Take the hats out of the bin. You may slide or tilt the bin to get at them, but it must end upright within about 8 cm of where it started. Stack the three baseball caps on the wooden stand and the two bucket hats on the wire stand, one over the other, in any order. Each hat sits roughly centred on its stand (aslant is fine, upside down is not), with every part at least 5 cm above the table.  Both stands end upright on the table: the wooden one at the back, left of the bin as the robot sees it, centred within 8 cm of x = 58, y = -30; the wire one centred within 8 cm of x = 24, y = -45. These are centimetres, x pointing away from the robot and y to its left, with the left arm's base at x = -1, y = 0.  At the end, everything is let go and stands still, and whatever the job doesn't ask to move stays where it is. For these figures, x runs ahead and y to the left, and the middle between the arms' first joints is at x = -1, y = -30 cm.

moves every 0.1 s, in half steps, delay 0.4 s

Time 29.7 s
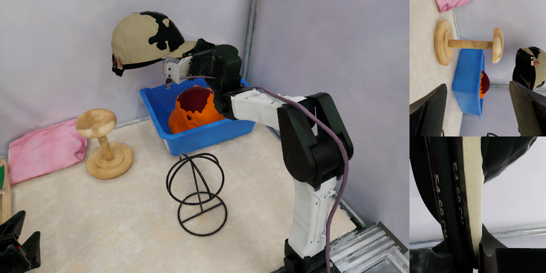C544 R492592442448487585508401489009 L397644327465515592494401514070

R468452429508530511492
R471450435508530511492
R466448437510530512492
R459448440509530514492
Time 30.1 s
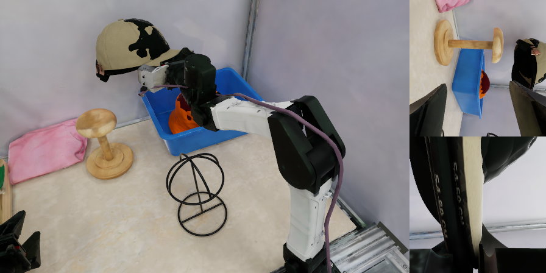C544 R482594433458490590505401491009 L397644327465515592494401514070

R459460449507528513492
R454474446505528512492
R450482444503526511492
R460480452505524512492
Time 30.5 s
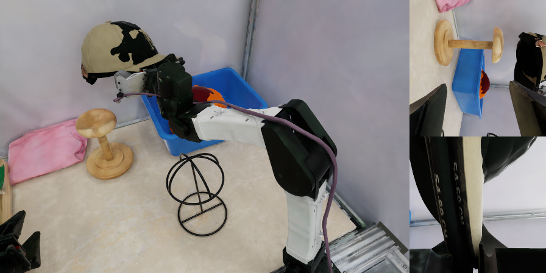C544 R473592422470490595504401491009 L397644327465515592494401514070

R458486451507522513492
R458494451506522514492
R470492462506518514492
R467508460506516514492
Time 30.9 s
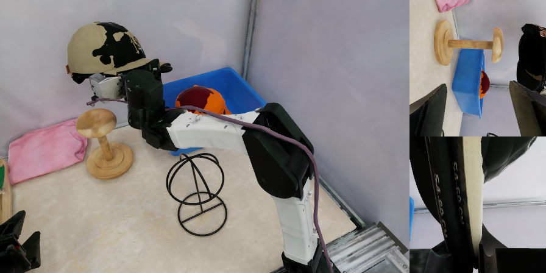C544 R464592413482490598503400491009 L397644327465515592494401514070

R467520460505514512492
R475510471507510513492
R471526473508506511492
R473536474508504511492
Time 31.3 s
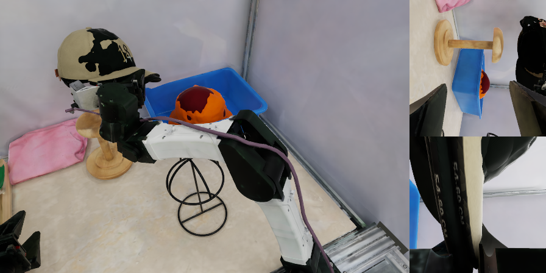C544 R456595406493490599502400491009 L397644327465515592494401514070

R478528482507502513492
R476540481508502511492
R475548480508500511492
R475540482508498511492
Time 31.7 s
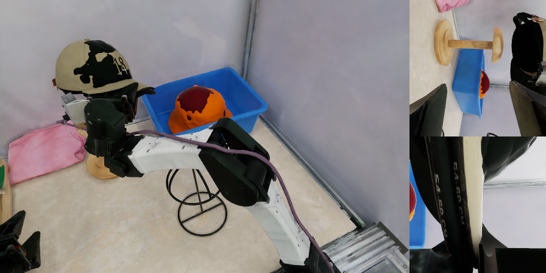C544 R452602401500490600502400490008 L397644327465515592494401514070

R474550482509496509492
R472552481507496508492
R477538483509494509492
R479538484509494509492
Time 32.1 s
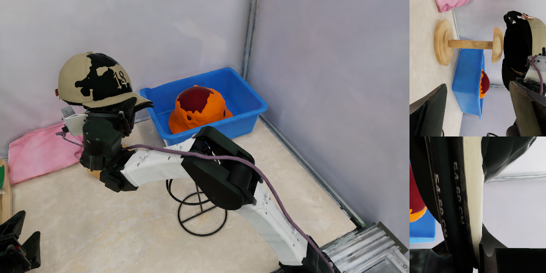C544 R450612398505490599502401490008 L397644327465515592494401514070

R482532483510492507492
R483528484509492509492
R483518489508492506492
R483514489507490504492
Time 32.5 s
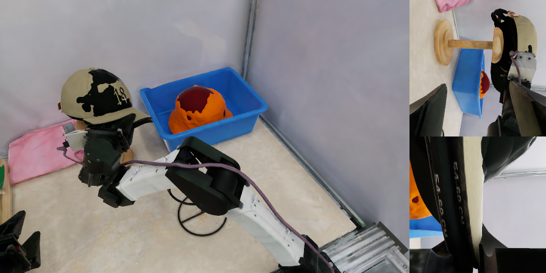C544 R448623395508491599502400490008 L397644327465515592494401514070

R484512492507490504492
R484510492507488504492
R483514493508488502492
R481518492507488499492
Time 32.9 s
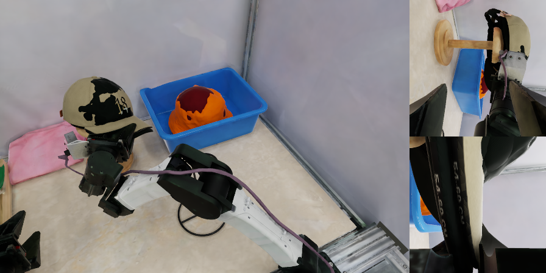C544 R448629393510490599504401490008 L397644327465515592494401514070

R481522492506488497492
R483522493507488495492
R482516495507488495492
R484510496507488495492
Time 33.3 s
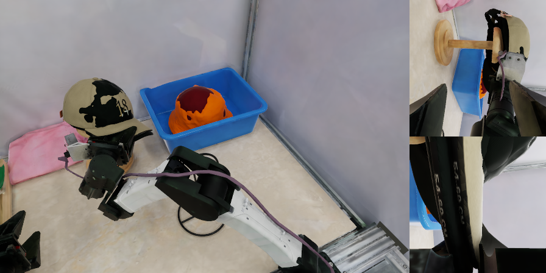C544 R448630392510490599507401489008 L397644327465515592494401514070

R483506498507488495492
R482504500506488494492
R482504500506488494492
R482504500506488494492
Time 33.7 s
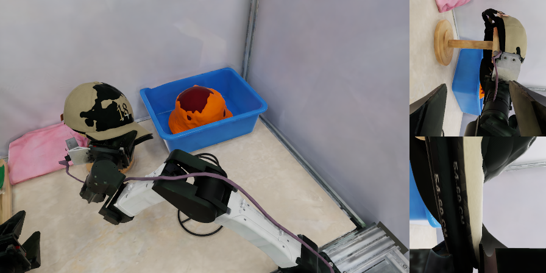C544 R448633391511490599508401489008 L397644327465515592494401514070

R482504500506488494492
R482504500506488494492
R482502500506488494492
R484500501505490496492
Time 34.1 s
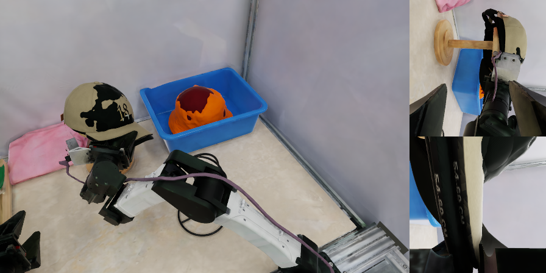C544 R448633391511489599508401489008 L397644327465515592494401514070

R487498502504492497492
R492496503
R496496503
hold
hold
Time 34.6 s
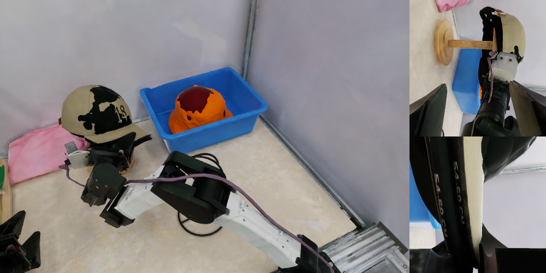C544 R446634391507488599506401488008 L397644327465515592494401514070

hold
hold
R504500500
R504498500
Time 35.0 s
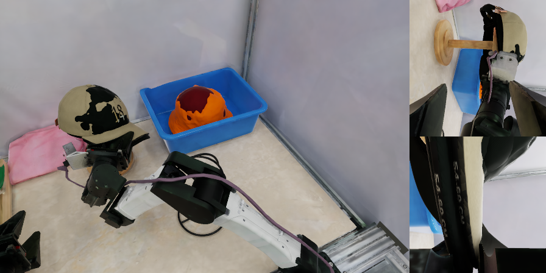C544 R445634391504487599506401486008 L397644327465515592494401514070

R504498500
R504498500
R504498500
R505506496
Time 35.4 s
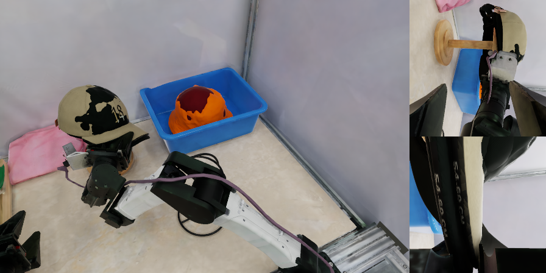C544 R445634391504487599506401487008 L397644327465515592494401514070

R505512491
R505526482
R505540473497502505492
R504552466497502505492
R504560462
R506548472
R506536480
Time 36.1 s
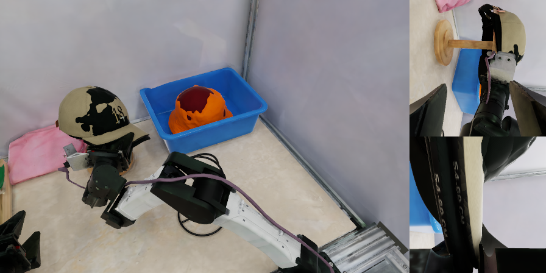C544 R445635390504487599506401487008 L397644327465515592494401514070

R505528482496504495492
R502526483495502493492
R501522485495502493492
R501516485495502493492
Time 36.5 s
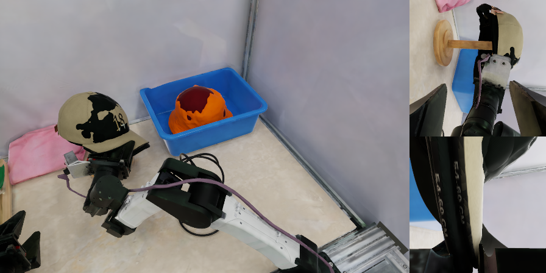C544 R446639387504487599511402486008 L397644327465515592494401514070

R499510488497502494514
R498506490497502494500
R498506490497502494525
R499508493496502491513
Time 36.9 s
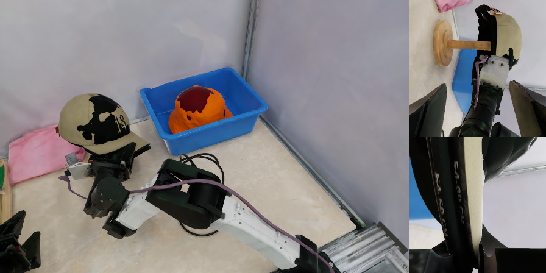C544 R446640387505487599511402487008 L397644327465515592494401514070

R501508498497504489509
R504508502495504488500
R504508502495504488500
R502508501495504488500
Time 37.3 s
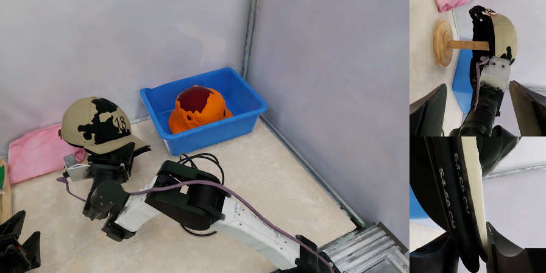C544 R446640385504487599513402486028 L397644327465515592494401514070

R502508501497504489523
R502506501496504491523
R502504501497502494517
R502504501
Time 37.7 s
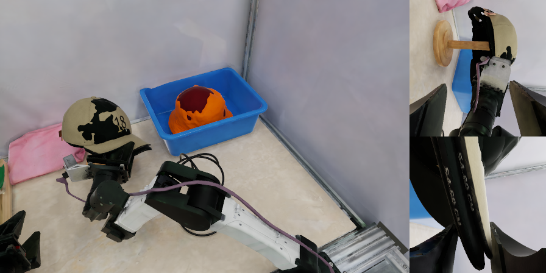C544 R446640385504487599513402487033 L397644327465515592494401514070

hold
hold
R502496501
R500498487500500504515
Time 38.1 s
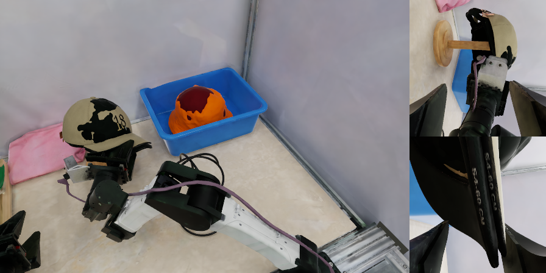C544 R446641385505489599509401488056 L397644327465515592494401514070

R499500472497498505515
R498504444492496507515
R496508418486494509505
R495498425487496511500
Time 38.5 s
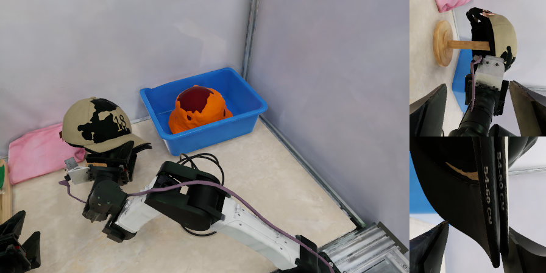C544 R446642385505489599507401489058 L397644327465515592494401514070

R496490421484496517500
R500492423482496517500
R510486435478494520500
R512470447475492525500
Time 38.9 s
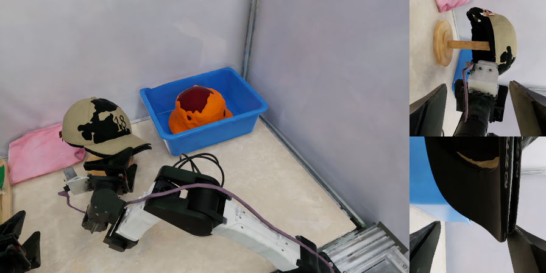C544 R445645377502494600504400493074 L397644327465515592494401514070

R521450477472488532488
R533440502466484534488
R538424522461480540479
R540404532459478548487
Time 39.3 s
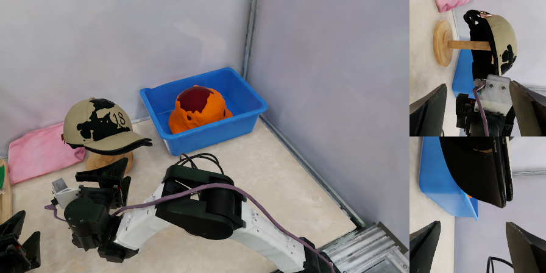C544 R444642366498501600511401502074 L397644327465515592494401514070

R541410551459484553481
R536434564460486549489
R528468571461488543484
R523488576462488541490
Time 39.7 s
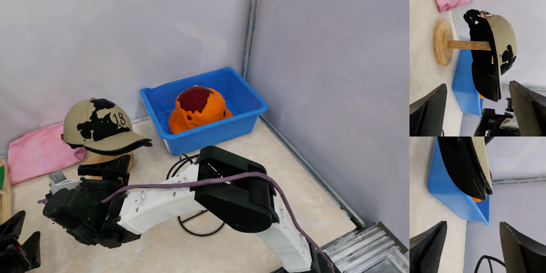C544 R448633365489514598522404516056 L397644327465515592494401514070

R513494557471490534493
R512498558474494536491
R513504561477496535492
R516510567477498535494
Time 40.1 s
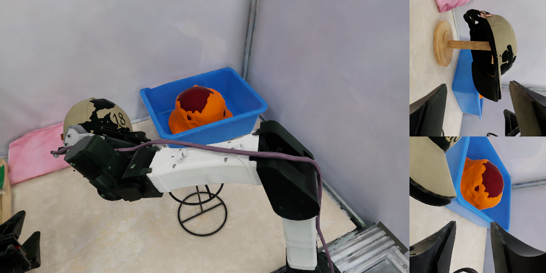C544 R456622375480528594542416534036 L397644327465515592494401514070

R524512578475500534492
R526514579476500537492
R523514580476498537494
R509506552483496532500
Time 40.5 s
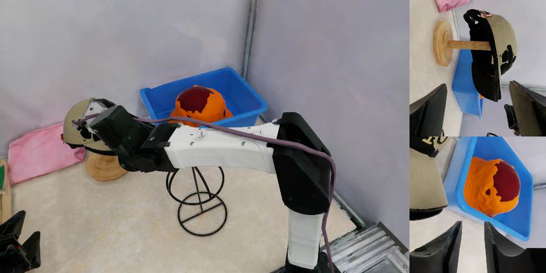C544 R461622385474537589553428545025 L397644327465515592494401514070

R506504553483496532492
R506504557483498532492
R512506572481498535494
R509500564487500529500
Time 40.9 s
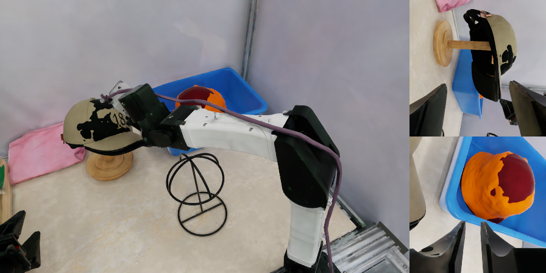C544 R468626399472544585563441551017 L397644327465515592494401514070

R504504570487500529500
R489510571484498530500
R486514578484498530500
R487526588483502527490
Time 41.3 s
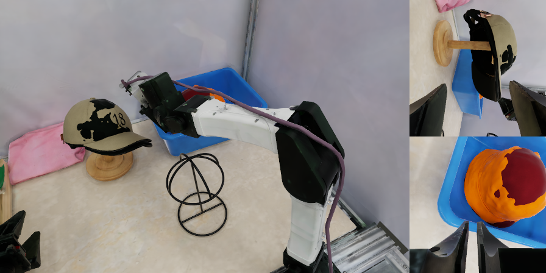C544 R473629407468549581569454555010 L397644327465515592494401514070

R486534590482504525490
R476530576486500522495
R467538571488500519500
R465546567490500515500
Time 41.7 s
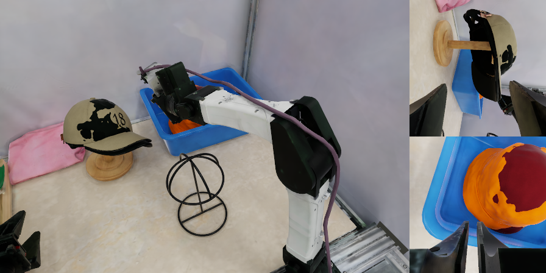C544 R476632416464553577575467558007 L397644327465515592494401514070

R461540565493502514500
R464548569493502510500
R470552570492504507500
R474540566494504506500
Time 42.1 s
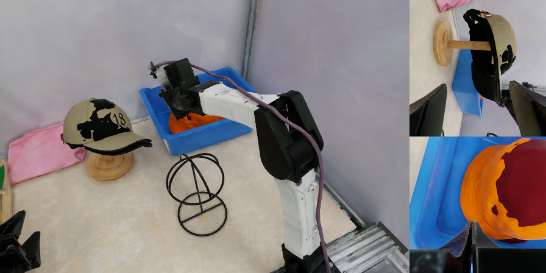C544 R476640426463557573578477558000 L397644327465515592494401514070

R495546565496506503500
R510554562498506499500
R530548568501508498514
R546542572502510496506
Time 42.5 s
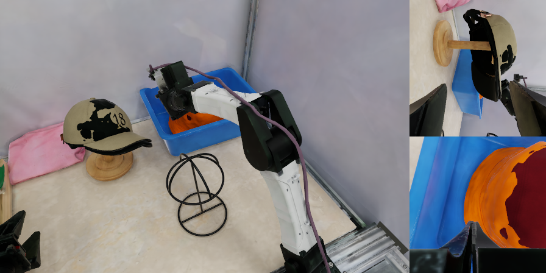C544 R471649434462561570579482559000 L397644327465515592494401514070

R562524571505512498507
R569506570507512499500
R583502571509514496507
R599504577510518494506
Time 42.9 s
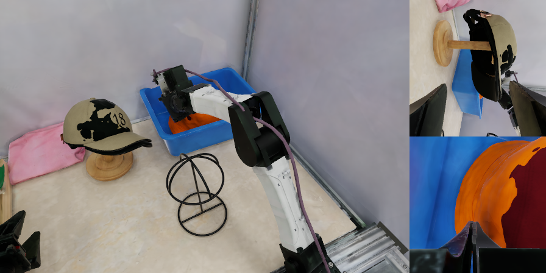C544 R474658440467565568581483556005 L397644327465515592494401514070

R609506580509520491509
R612508579509522491506
R607510577509522491509
R606514574507522490505
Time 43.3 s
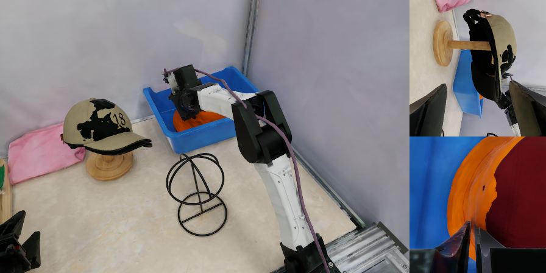C544 R482660445469566568583484553007 L397644327465515592494401514070

R584512567510518489500
R573512563512518490500
R557512559515516490500
R547514557516514491500
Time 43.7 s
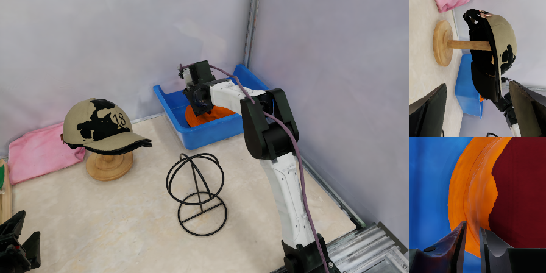C544 R493660451473567569586484548016 L397644327465515592494401514070

R538516552515514490500
R528518546515514490500
R503524533511514488505
R485528524509514487505
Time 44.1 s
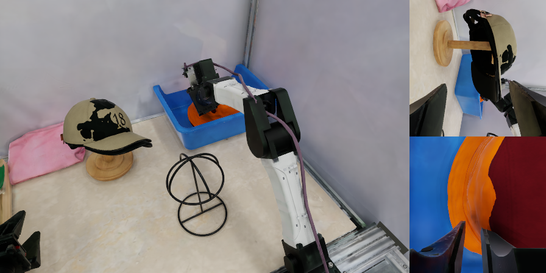C544 R496661451475568568587485547018 L397644327465515592494401514070

R480530521507512488500
R476536515505510491500
R478530511504508493500
R477522510505506496500
R478516511504506497500
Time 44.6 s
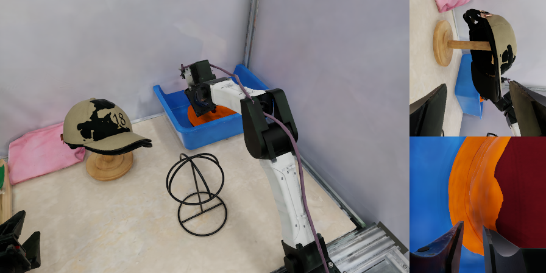C544 R494662451478569569587481546022 L397644327465515592494401514070

R481516515504504500507
R486514518504504500507
R490516519504504500505
R488518519504504500500
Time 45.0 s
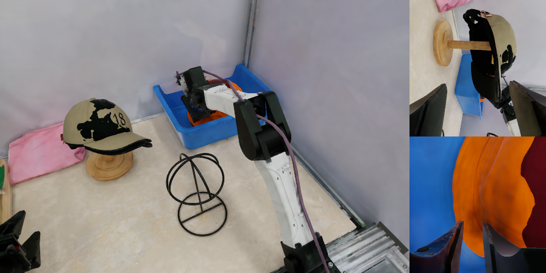C544 R492668450483571568587478545022 L397644327465515592494401514070

R488520519505502498500
R486518518507502499500
R486512518507502499500
R487508520506502501500
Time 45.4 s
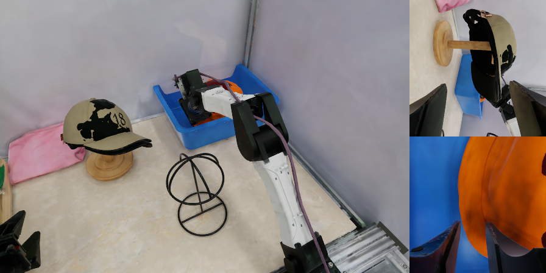C544 R491670449483572567587478545029 L397644327465515592494401514070

R487506520508502502500
R489506521508502502500
R489502521508502502500
R489502521508502502500
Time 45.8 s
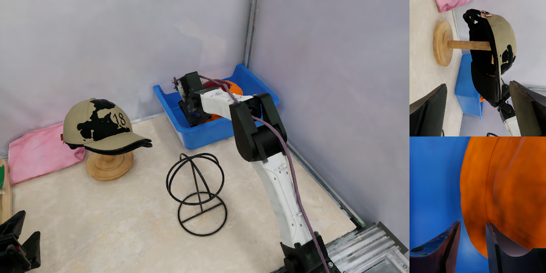C544 R491672449484573566586478545029 L397644327465515592494401514070

R490500519508502502500
R492498519508502502500
R496496516506502501500
R501494514506502501500
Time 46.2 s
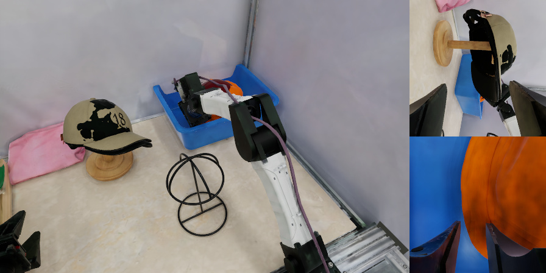C544 R491673449484573566586478545029 L397644327465515592494401514070

R502494513
R503494508
R502494505
R502496505
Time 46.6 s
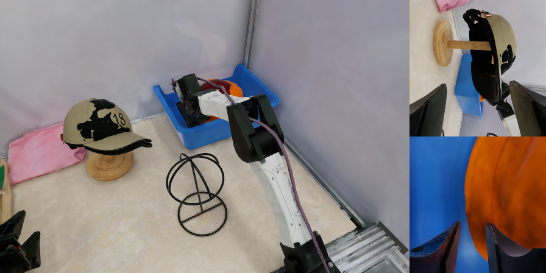C544 R489674449484572567586477545029 L397644327465515592494401514070

R503496504
R503496504
R504498502
R504498500
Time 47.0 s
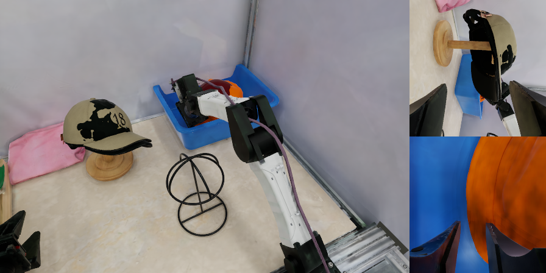C544 R488674450484572568587477545029 L397644327465515592494401514070

R504500500
R505500498
R505500498
R505502498
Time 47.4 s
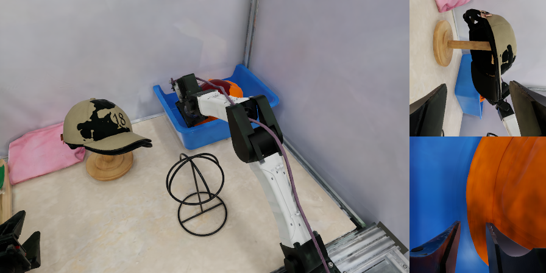C544 R488673451483571569587477544029 L397644327465515592494401514070

R505502498
R511504501
R513506505
R521508511496500498507
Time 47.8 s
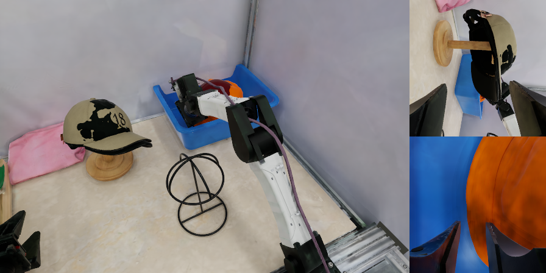C544 R488673451483570569587477544029 L397644327465515592494401514070

R527510514497500496507
R531512519497498496505
R533510520
R535512523499500497505
R540514528499500497505
R543514530
R549514535
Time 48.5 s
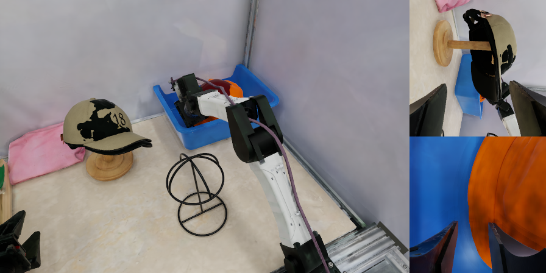C544 R488673451483570569587478545034 L397644327465515592494401514070

R551516536501502494500
R549516535501504494500
R549516535503504495500
R549514535503506495500
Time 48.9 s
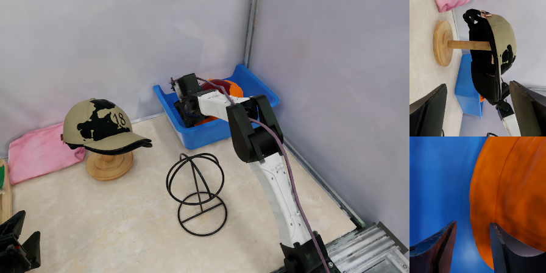C544 R488673451481571568586479547038 L397644327465515592494401514070

R549514535503506495500
R549514535503506495500
R549516535503506495500
R549514535503506495500
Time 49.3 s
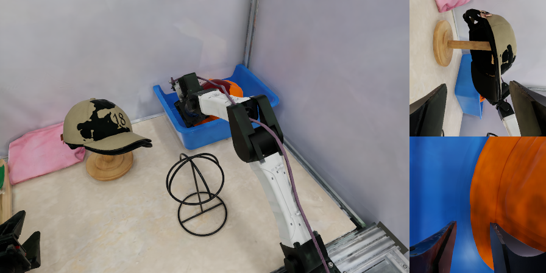C544 R488673451480572567585479548038 L397644327465515592494401514070

R549514535504506493500
R549514535503506495500
R549514535503506495500
R549514535504506493500
R549516535504506493500
R549514535504506493500
R500500500500500500500
hold
hold
R505502503
R505502503
R509500505
R514498507
R521494511503502499500
R527490517504504497500
R526492516
R533488520504504497500
R536486521505504496500
R542484524505506496500
R545482526505506496500
R550480529507506495500
R554478531507506495500
R554478531507508495500
R554478531507508495500
R554478531507508495500
R554478531507508495500
R554478531507508495500
R554478531507508495500
R554478531507508495500
R554478531507508495500
R554478531507508495500
R554478531507508495500
R554478531507508495500
R554478531507508495500
R554478531507508495500
R554478531507508495500
R500500500500500500500
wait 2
R505498503
R509498505
R511496508503502499500
R519492515505504498500
R525488520506506497500
R528480524509506496500
R532470528512504495500
R535458532515504492500
R538448536518502491500
R539436538521502491500
R541426542525500491500
R541426542524502492500
R539426541523504494500
R538426543524506497500
R538426543524506497500
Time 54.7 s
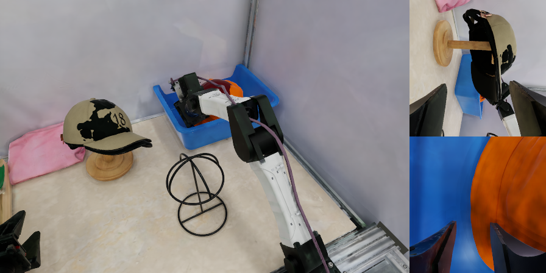C544 R488673451479572567584478549038 L397644327465515592494401514070

R538426543524508497500
R538426543523508499500
R537426542523508499500
R538426543523508499500
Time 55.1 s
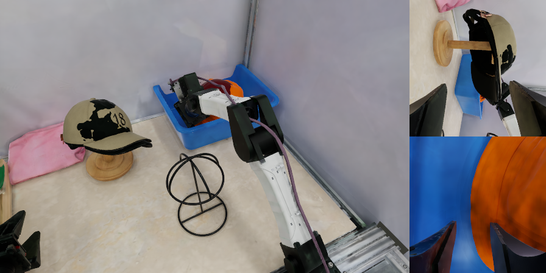C544 R488673451480572566583476551038 L397644327465515592494401514070

R537426542523508499500
R537426542523508499500
R537426542523508499500
R537426542523508499500
R537426542523508499500
R500500500500500500500
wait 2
R503496504
R501496503
R499496502502502501500
R496496500502504501494
R493494501503508504494
R489494499503508504490
R482496495502508505495
R482496495502506505500
R480496494500504504500
